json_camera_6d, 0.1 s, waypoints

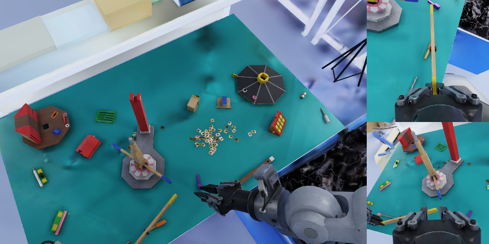R 44 186 692, -66 5 75, 65 -46 60, 23. L -163 392 752, 49 13 86, 75 43 -50, 8. Camera 906, 0 -45 -89
{"right": {"position": [0.044, 0.186, 0.692], "rotation": [-0.372, -0.888, -0.270, 0.654, -0.457, 0.603], "gripper": 0.023}, "left": {"position": [-0.163, 0.392, 0.752], "rotation": [0.440, -0.891, -0.113, 0.751, 0.434, -0.497], "gripper": 0.008}}

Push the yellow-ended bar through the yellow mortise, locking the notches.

{"right": {"position": [0.044, 0.185, 0.692], "rotation": [-0.378, -0.888, -0.262, 0.653, -0.456, 0.605], "gripper": 0.023}, "left": {"position": [-0.250, 0.354, 0.764], "rotation": [0.469, -0.876, -0.108, 0.813, 0.477, -0.334], "gripper": 0.000}}
